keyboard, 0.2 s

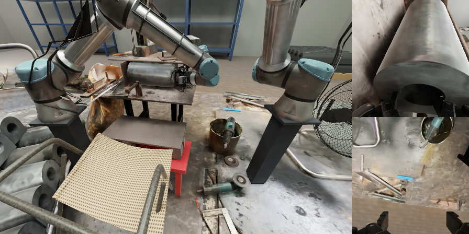R 600 -67 934, 0 87 50, -100 0 1, 88. L 5 299 911, -57 22 79, -9 -97 21, 57. Camera 368, 0 56 83, 100 0 0

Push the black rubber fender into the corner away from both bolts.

L> a2 w1
